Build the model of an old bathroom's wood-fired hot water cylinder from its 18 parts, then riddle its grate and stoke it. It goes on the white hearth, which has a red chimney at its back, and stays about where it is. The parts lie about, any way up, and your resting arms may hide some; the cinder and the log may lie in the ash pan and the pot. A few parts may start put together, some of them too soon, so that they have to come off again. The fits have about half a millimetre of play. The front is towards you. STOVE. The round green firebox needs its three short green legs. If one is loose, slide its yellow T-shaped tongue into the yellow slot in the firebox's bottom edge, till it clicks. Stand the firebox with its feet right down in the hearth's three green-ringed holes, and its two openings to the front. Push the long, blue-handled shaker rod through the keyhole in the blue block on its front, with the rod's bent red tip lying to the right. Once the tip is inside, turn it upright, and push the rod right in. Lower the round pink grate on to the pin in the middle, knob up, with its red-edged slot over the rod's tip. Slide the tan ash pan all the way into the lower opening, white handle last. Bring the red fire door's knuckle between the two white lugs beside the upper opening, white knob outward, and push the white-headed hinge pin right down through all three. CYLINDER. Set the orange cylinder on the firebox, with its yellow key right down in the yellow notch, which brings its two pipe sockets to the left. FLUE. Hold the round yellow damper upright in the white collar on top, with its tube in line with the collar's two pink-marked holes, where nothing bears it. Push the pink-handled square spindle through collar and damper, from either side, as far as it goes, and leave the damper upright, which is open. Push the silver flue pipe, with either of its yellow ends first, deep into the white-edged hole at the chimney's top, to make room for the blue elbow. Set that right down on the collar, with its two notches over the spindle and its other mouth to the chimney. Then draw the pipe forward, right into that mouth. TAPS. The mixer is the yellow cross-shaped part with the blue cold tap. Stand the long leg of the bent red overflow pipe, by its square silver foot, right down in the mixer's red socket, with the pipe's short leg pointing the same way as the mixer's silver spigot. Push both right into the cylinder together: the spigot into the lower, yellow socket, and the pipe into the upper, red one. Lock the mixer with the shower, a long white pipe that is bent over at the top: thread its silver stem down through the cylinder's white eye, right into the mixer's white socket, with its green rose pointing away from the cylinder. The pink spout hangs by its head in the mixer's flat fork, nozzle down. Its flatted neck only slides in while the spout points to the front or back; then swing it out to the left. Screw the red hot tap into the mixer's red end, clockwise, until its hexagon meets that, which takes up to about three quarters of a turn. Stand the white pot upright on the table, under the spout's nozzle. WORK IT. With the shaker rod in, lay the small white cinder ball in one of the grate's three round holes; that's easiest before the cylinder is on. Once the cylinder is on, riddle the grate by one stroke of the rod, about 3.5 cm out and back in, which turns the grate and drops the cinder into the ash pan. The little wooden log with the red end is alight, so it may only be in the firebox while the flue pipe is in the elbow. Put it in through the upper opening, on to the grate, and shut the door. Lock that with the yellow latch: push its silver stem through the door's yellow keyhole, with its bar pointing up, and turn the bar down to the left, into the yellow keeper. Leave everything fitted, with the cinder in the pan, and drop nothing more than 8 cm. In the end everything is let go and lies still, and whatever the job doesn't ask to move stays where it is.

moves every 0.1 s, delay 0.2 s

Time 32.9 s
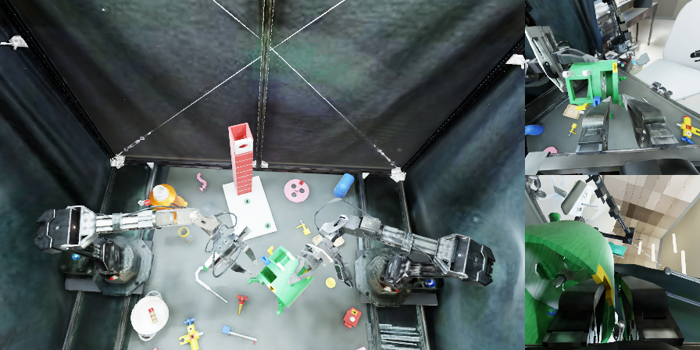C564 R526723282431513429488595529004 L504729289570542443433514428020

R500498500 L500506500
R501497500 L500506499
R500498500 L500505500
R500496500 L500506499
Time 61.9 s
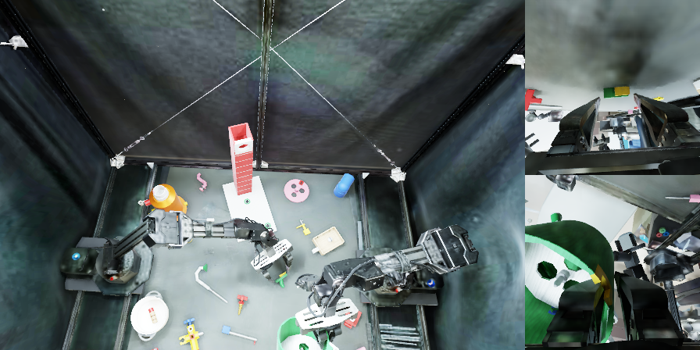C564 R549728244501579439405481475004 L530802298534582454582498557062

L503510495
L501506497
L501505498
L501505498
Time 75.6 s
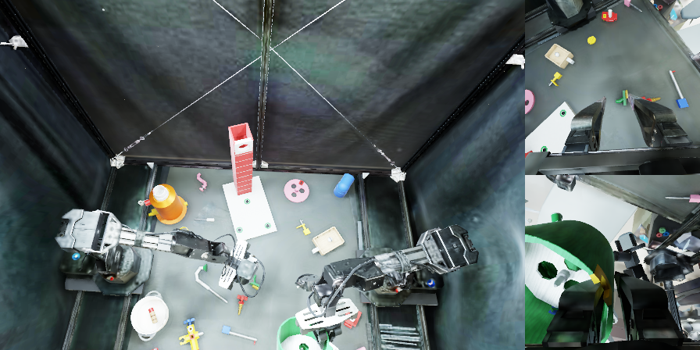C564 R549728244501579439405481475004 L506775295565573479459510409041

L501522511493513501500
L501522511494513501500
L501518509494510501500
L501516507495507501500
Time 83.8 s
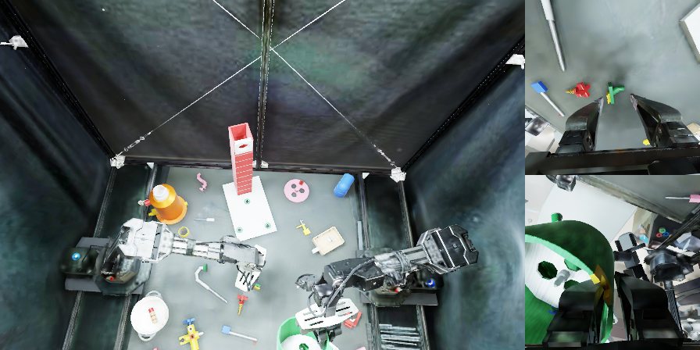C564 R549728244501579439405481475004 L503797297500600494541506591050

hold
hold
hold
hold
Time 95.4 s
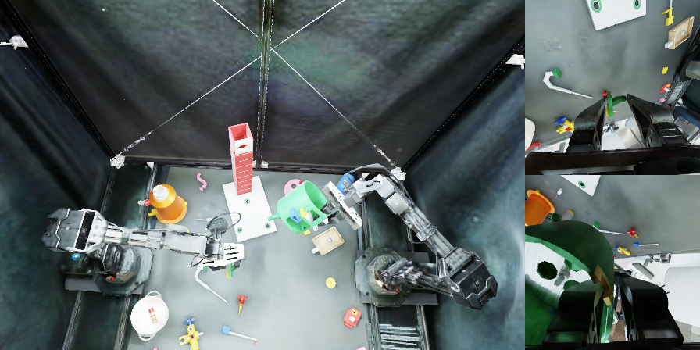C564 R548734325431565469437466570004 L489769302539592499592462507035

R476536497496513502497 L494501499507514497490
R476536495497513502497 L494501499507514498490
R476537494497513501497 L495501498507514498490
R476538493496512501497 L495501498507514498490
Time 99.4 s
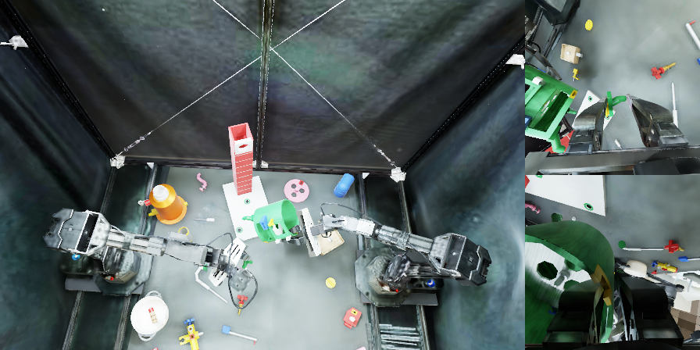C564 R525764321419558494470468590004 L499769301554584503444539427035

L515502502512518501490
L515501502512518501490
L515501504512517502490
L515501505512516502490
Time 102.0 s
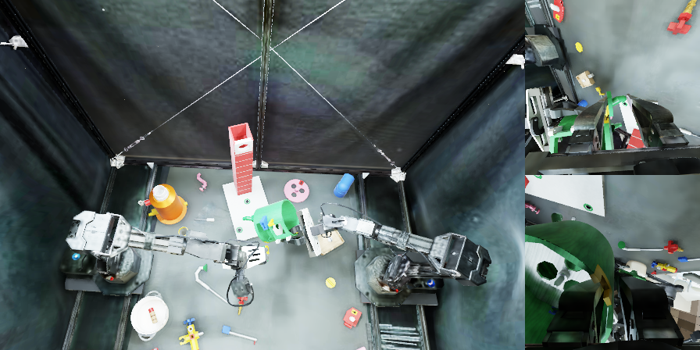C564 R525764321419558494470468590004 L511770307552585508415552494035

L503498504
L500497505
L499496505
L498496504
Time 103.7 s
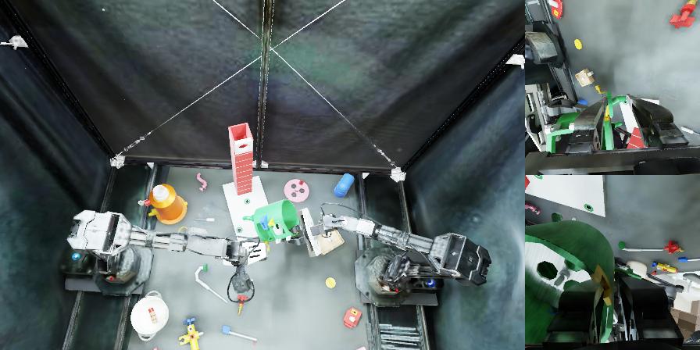C564 R525764321419559494470468590004 L511770309552585508415552494035

hold
R499500500 L499499500
hold
hold
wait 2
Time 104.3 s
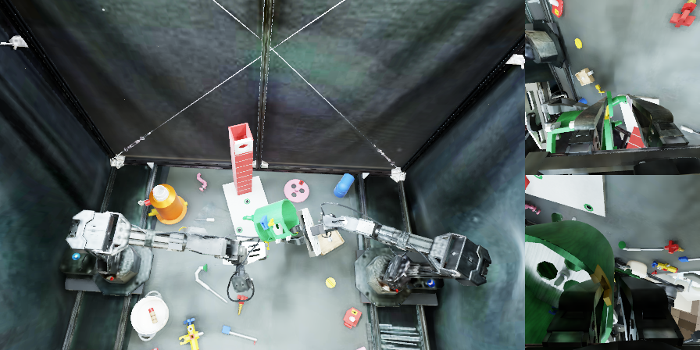C564 R525764321419558494470468590004 L511770310552585508415552493035

R500500500
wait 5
L501499502
L501498505
L501497508499499499490
L501497509
L500499511
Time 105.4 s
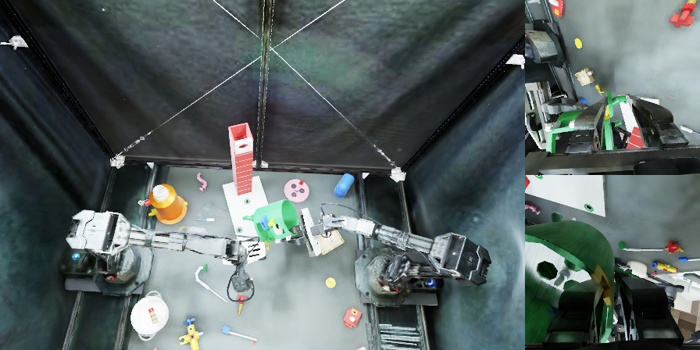C564 R525764321419559494470468590004 L511769310552585507415552493035

L498502512501499500490
L497504513
L498502512
L499499510
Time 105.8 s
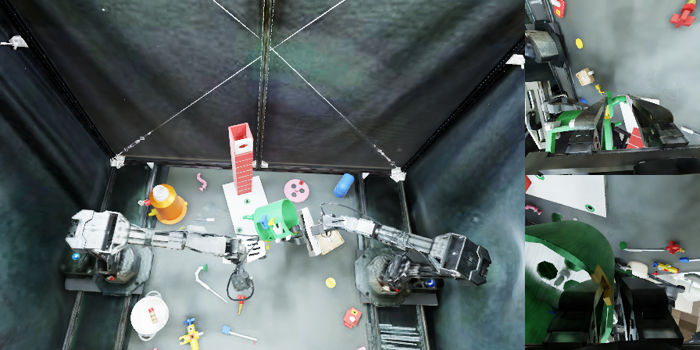C564 R525764322419559495471468590004 L511769310552585507415553493035

L499500510
L499501510
L500500510
L499500510
L499501510
L500500510
L499501511
L500500510
L500500511
L500500510
L500500510
L500500510
L499500510
L500500510
L500500511
L500501510
L502503508
L504505506
L505505506
L505506506
L505506506
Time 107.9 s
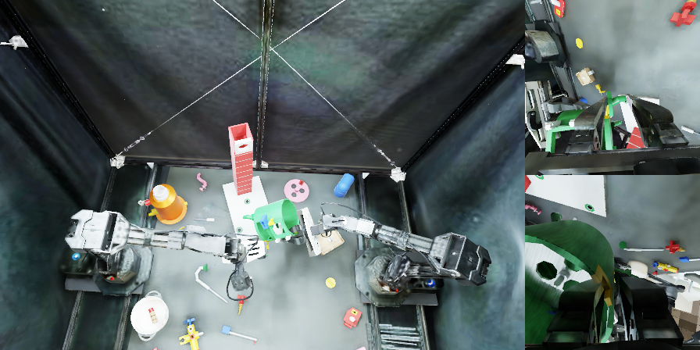C564 R525764322419558494471468590004 L511769310553585507415553493035

L504505506
L503501506
L501498505
L499497505
L496499505
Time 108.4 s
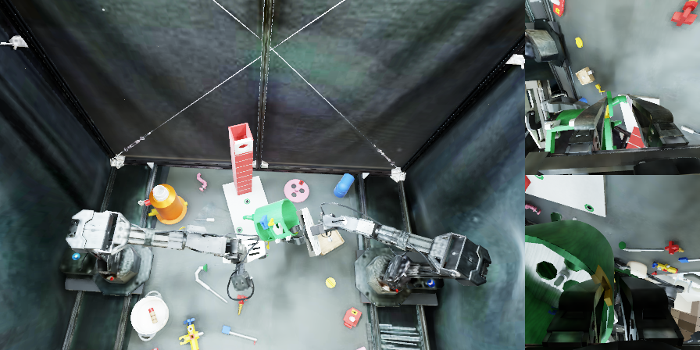C564 R525764322419559494470468590004 L511769311552585507415553493035

L495497505
L495497505
L496499506
L497500506
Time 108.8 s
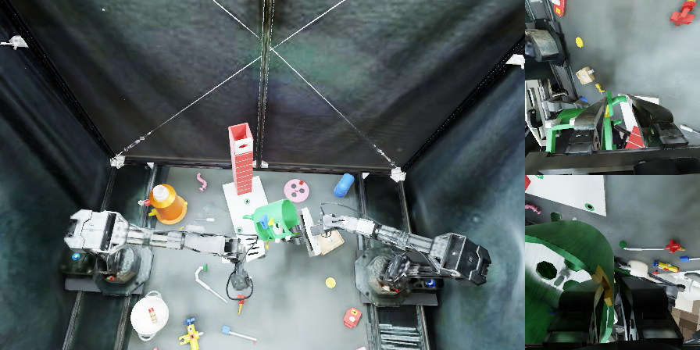C564 R525763322419558494471469590004 L510769311552585507415553493035

L499504506500500502490
L500508507
L501508507
L501509508
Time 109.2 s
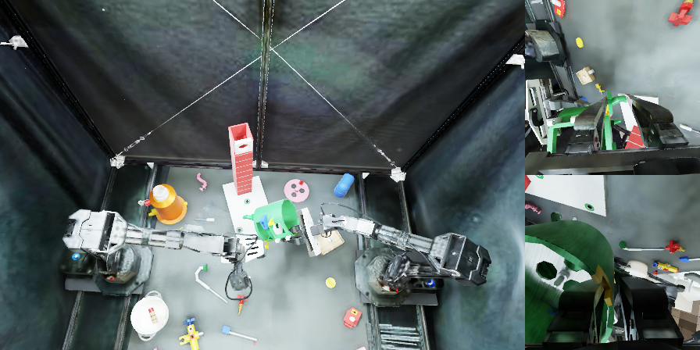C564 R525764322419558494471468590004 L510768310552585507415553493035

L502510508
L501510510
L501509511
L501509511
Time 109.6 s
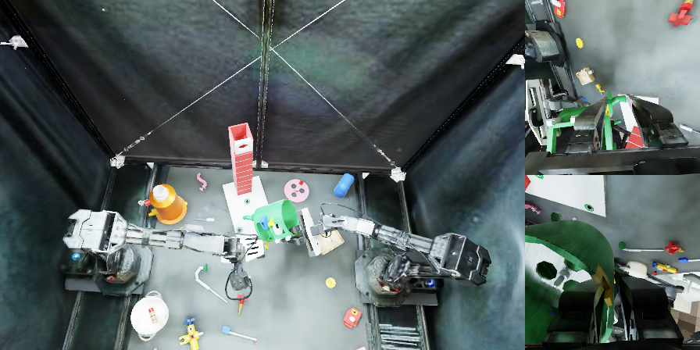C564 R525764322419559494470468590004 L510768310552585507415553493035

L500509513
L501507512
L502504511501498501490
L502504510
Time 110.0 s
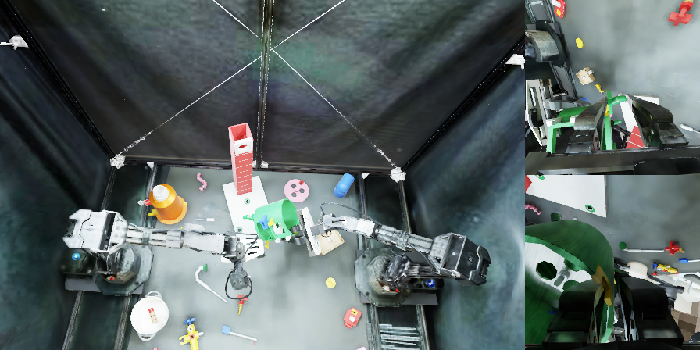C564 R525764322419559494470468590004 L510768311552585506415553493035

L502504510
L502505510
L502504509
L502505509
L502505508
L501504508
L501503506
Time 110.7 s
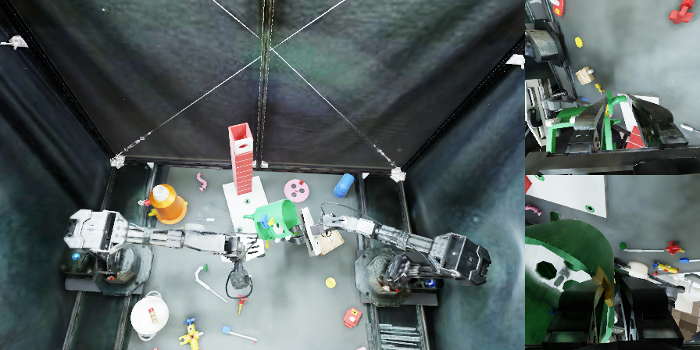C564 R525764322419559495471468590004 L510769311552585507415552493035

R499500498 L501502506
L500502506
R499500498 L500502506
R499499498 L501501506
L501501506
L500502505
L501501506
L500502506
L500502505
L501501505
L500504502503499500490
L499506499505498500490
R500499497 L499507500507498501490
R500499498 L499507499508498501490
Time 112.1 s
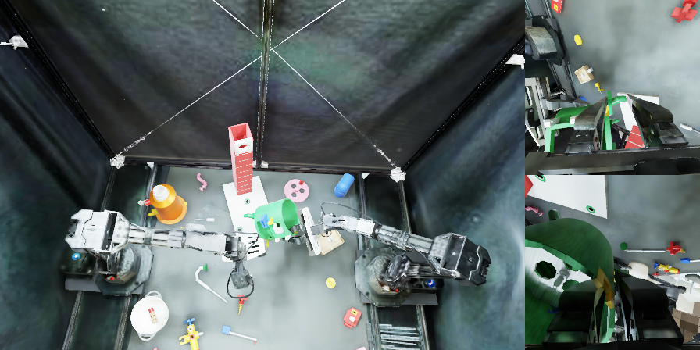C564 R525764322419559495471468590004 L510769312552585509415552492035

L499507499508499501490
L499507498508499501490
R501500504 L499506493509500501490
R501500507501503501497 L500505491509501501490
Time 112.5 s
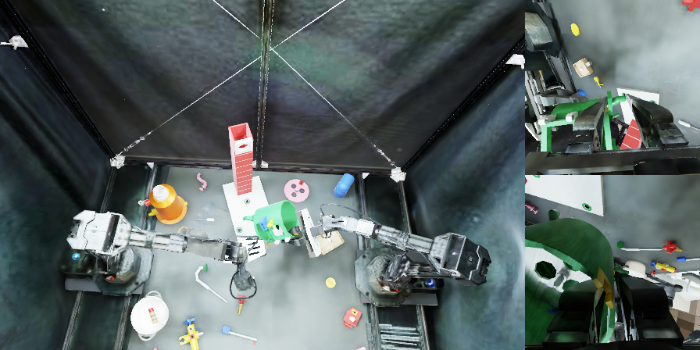C564 R525764320419559493469469590004 L510770314551584519416554491035

R501500506500503500497 L500506494506502501490
R500499506499503500497 L500506496503503501490
R500498506499503500497 L500505497501504501490
R500498505 L501505497501504501490
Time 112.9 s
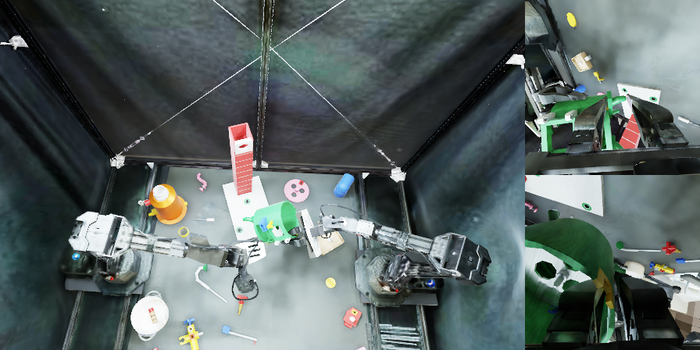C564 R525764320419559493468467589004 L511771315551582526417554492035

R500498506 L499502498501503501490
R500498506 L498498499
R500498506 L498497499
R500498506 L497497500
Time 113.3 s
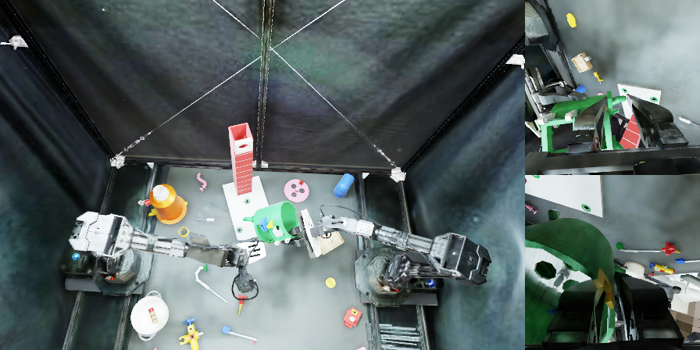C564 R525765320420559493469468589004 L511771315551582526417555492035

R500498506 L498497501
R500498506 L498498503501502499490
R500498505 L499502503
R500498505 L499504504501502501490
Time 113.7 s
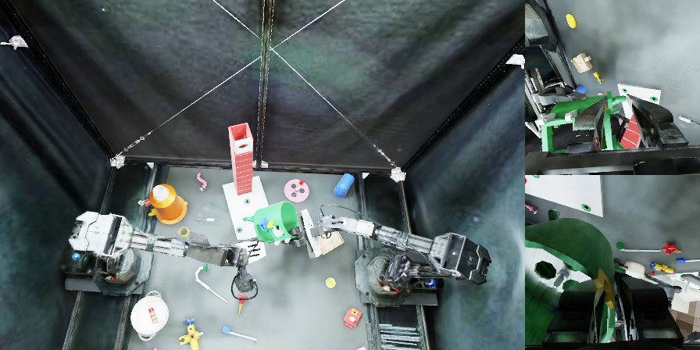C564 R525764320420559493469468590004 L510771315551582525416554493035

R500499505 L499504504
R500498505 L498501504501501501490
R500498504 L498498504501501500490
R500498505 L499499504
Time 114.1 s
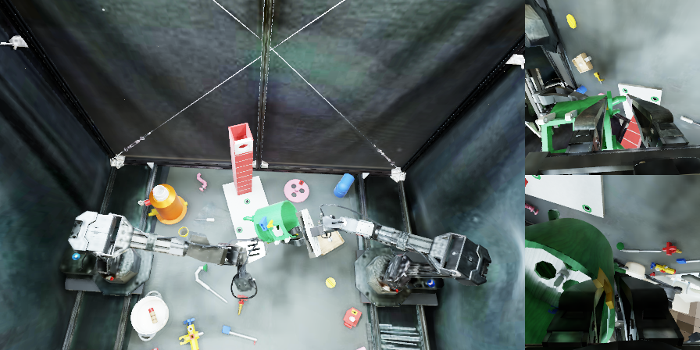C564 R525765321420559494469468590004 L511771316552582525416555494035

R500498504 L500499503
R500497504 L500498503
R500498504 L500498503
R500498504 L500498502
R500498504 L500498502
R500498504 L500499502
R500498504 L500498502
R500498503 L500498502
R500498504 L500498502
R500498503 L500498502
R500498504 L500498502
R500498504 L500497502
R500498504 L500498502
R500498504 L500498502
R500498504 L500497502
R500498503 L500498502
R500499502
R500498502
R500498502
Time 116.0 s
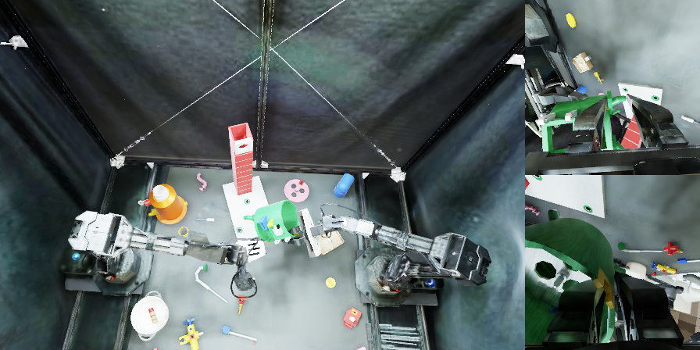C564 R525764321420559494470468590004 L511771316552582525416555494035

R500498502
hold
R500498502
R500498502
R499498501
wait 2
L499500504
L497500507
L497500507
L497502508
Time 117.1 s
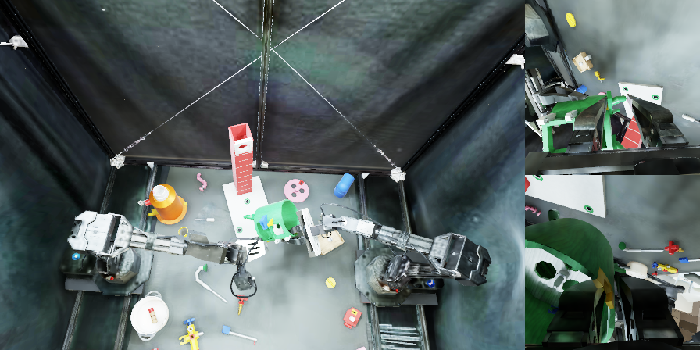C564 R525764321419559494471469590004 L510770317552582525416555495035

R500501498 L497501510
R500501497 L497502510
R500501497 L497501511
R500501497 L497501513
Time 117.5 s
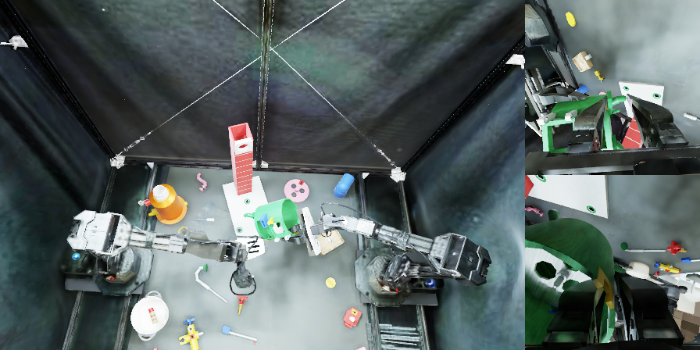C564 R525764323419559496472468591004 L510770318552582525416555496035

R500501496 L496501513
R500501495 L497501512
R500501495 L498502510
R500501494 L498502510
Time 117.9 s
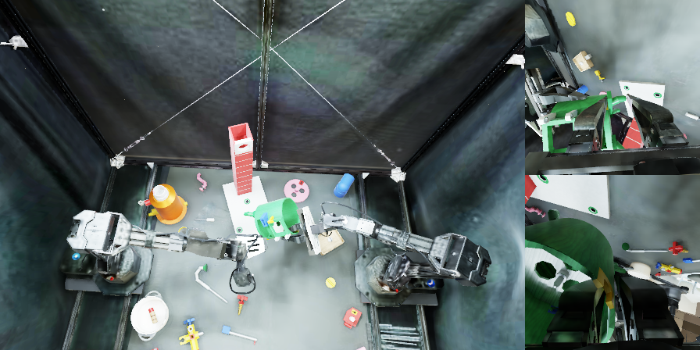C564 R525764323419559496473468591004 L510770319552582524416555497035

R500501494 L498502510
R500501494 L498502510
R500501495 L498502510
R500501494 L498502510
R500502494 L498501509
R500502494 L498501510
R500502494 L498502509
R500502494 L498502509
R500501494 L498502509
R500501495 L498501509
R500501494 L498502509
R500501494 L498501509
R500502494 L498501509
R500501494 L498502509
R500501493 L498502509
R500502494 L498502509
R500502494 L499501502
R500502493 L499502497500499500490
R500502494 L500502492
R500501493 L500502491
R500502493 L501502490
R500502494 L502503487499501500490
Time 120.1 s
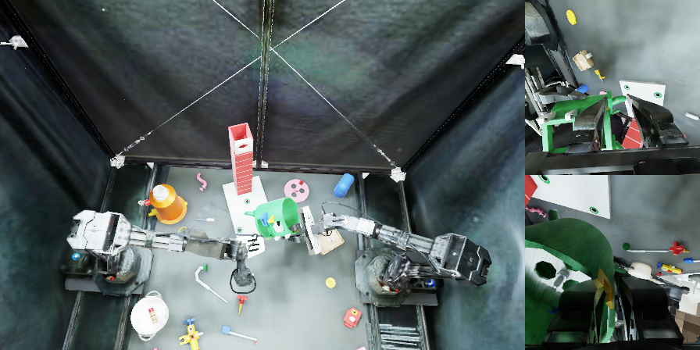C564 R525763323419558497473468591004 L511770319553581525417555496035

R500503495 L502503487
R500502496 L502504485498501500490
R500502496 L502504482
R500503496 L502504483
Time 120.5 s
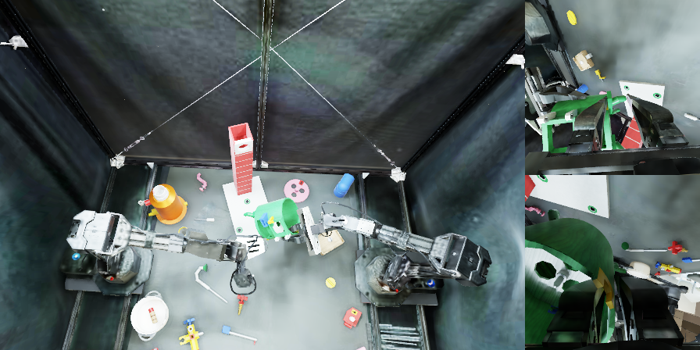C564 R525763323419558496472468591004 L510770318553581525417555496035

R500502498 L501504485
R500502499 L500504487
L501504487
R500502498 L501504487
